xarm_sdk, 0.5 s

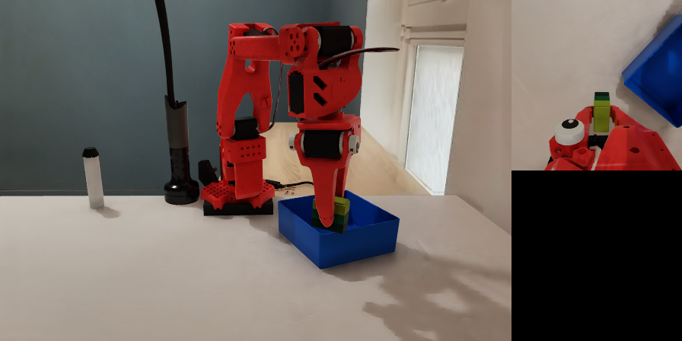R 216 92 86, 6 4 -100, -87 49 -3, 16. Camera 584 13 242, -95 2 -30, 3 100 -1
arm.set_servo_cartesian([215.9, 91.5, 85.9, -178.3, 3.8, -119.1])
arm.set_gripper_position(117)

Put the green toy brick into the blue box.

arm.set_servo_cartesian([142.1, 109.3, 86.7, -179.9, 1.3, -104.6])
arm.set_gripper_position(0)
